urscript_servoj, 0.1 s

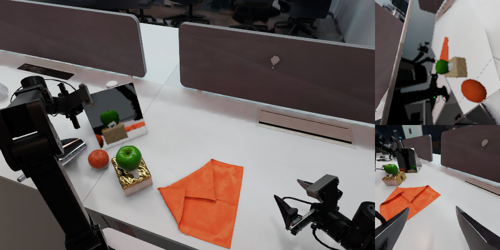R joints 5 52 17 16 -42 -13, 271 -158 155, 64 72 -27, 75 -67 -1, 87. L joints 51 110 89 -32 43 91, 410 575 140, 77 -14 -63, -57 -59 -57, 3. Camera -72 19 697, 66 21 -73, 30 -95 0
servoj([0.0870, 0.9015, 0.2989, 0.2845, -0.7262, -0.2256]) # right
rq_move(3) # right
servoj([0.8850, 1.9279, 1.5565, -0.5640, 0.7531, 1.5945]) # left
rq_move(247) # left

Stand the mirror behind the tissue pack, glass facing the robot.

rq_move(0) # right
servoj([0.8864, 1.9178, 1.5912, -0.6164, 0.7471, 1.5944]) # left
rq_move(255) # left
